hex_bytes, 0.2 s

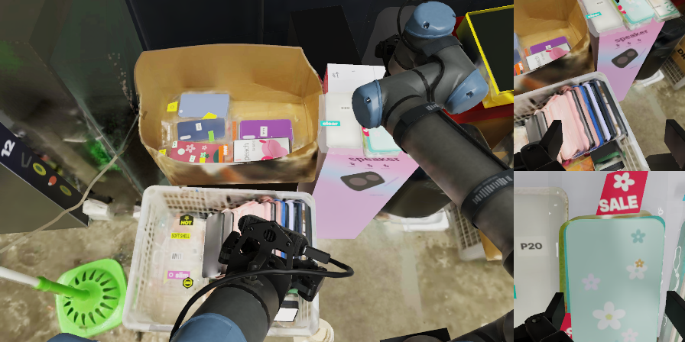R 307 831 523, 0 100 0, 100 0 5, 87. L 43 626 152, 31 77 56, 91 -7 -40, 87. Camera 1762, 0 91 41, 100 0 0

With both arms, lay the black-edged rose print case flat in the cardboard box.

7FE801764800800800002800800800800800800000
